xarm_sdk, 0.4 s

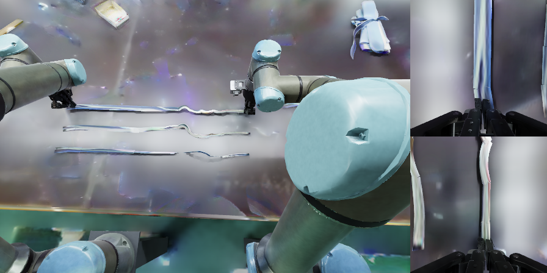R 541 -165 23, 0 1 -100, 100 -2 0, 5. L 562 569 23, 0 -1 -100, -100 3 0, 5. Camera 81 7 765, 42 0 -91, 1 -100 0
right.set_servo_cartesian([540.6, -164.5, 23.1, 179.9, -0.4, 88.7])
right.set_gripper_position(45)
left.set_servo_cartesian([562.0, 568.9, 22.7, -179.8, -0.4, -91.8])
left.set_gripper_position(45)

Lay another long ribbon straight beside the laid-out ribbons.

right.set_servo_cartesian([540.8, -163.3, 22.9, 179.9, -0.3, 88.6])
right.set_gripper_position(0)
left.set_servo_cartesian([561.8, 567.6, 22.1, -179.8, -0.1, -91.6])
left.set_gripper_position(0)
